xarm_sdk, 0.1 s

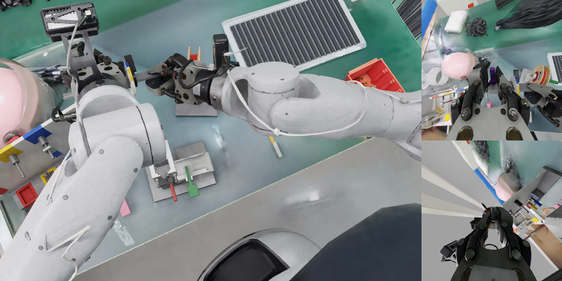R 521 -94 271, 82 43 -39, -54 32 -78, 7. L 579 -19 339, 83 -16 -54, -31 -93 -20, 10. Camera 224 2 891, 20 -16 -97, -62 -78 0
right.set_servo_cartesian([520.8, -94.5, 271.2, -116.6, 29.8, -76.2])
right.set_gripper_position(52)
left.set_servo_cartesian([578.5, -18.5, 339.3, -160.0, -54.9, -34.9])
left.set_gripper_position(69)

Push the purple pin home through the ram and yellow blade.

right.set_gripper_position(0)
left.set_servo_cartesian([574.6, -16.3, 333.4, -160.6, -54.7, -34.4])
left.set_gripper_position(0)
